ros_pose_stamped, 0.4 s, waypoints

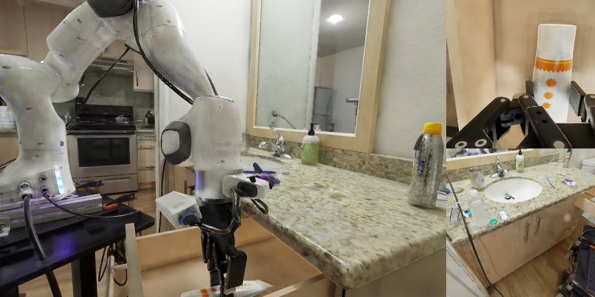R 73 -617 -110, -12 -15 -98, 46 87 -19, 42. Camera -207 -820 192, 80 59 -14, 60 -80 3
pose: {position: {x: 0.0733, y: -0.6172, z: -0.1099}, orientation: {x: -0.242, y: -0.966, z: 0.086, w: 0.040}}
gripper: {position: 0.0422}

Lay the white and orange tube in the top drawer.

pose: {position: {x: 0.0772, y: -0.6329, z: -0.1140}, orientation: {x: -0.244, y: -0.965, z: 0.089, w: 0.033}}
gripper: {position: 0.0032}
